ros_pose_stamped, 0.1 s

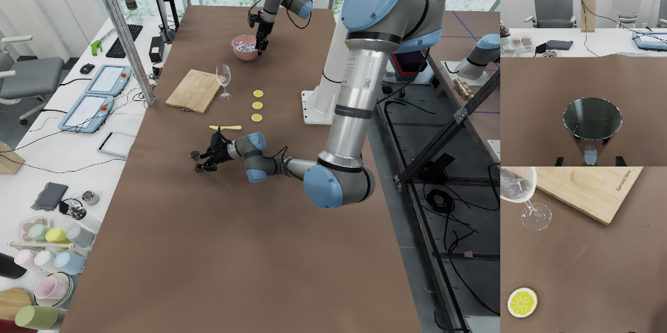R 382 -244 191, 25 6 -97, 24 -97 0, 60. L 625 440 61, 85 -1 -53, -1 -100 0, 51. Camera 373 1104 1015, 2 -56 -83, -100 -4 0
right_pose: {position: {x: 0.3824, y: -0.2439, z: 0.1907}, orientation: {x: -0.984, y: -0.122, z: -0.129, w: 0.017}}
right_gripper: {position: 0.0599}
left_pose: {position: {x: 0.6245, y: 0.4397, z: 0.0611}, orientation: {x: 0.875, y: -0.006, z: 0.485, w: 0.002}}
left_gripper: {position: 0.0515}

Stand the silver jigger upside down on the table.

right_pose: {position: {x: 0.3824, y: -0.2439, z: 0.1907}, orientation: {x: -0.984, y: -0.121, z: -0.130, w: 0.016}}
right_gripper: {position: 0.0602}
left_pose: {position: {x: 0.6399, y: 0.4386, z: 0.0527}, orientation: {x: 0.874, y: -0.006, z: 0.485, w: 0.003}}
left_gripper: {position: 0.0516}
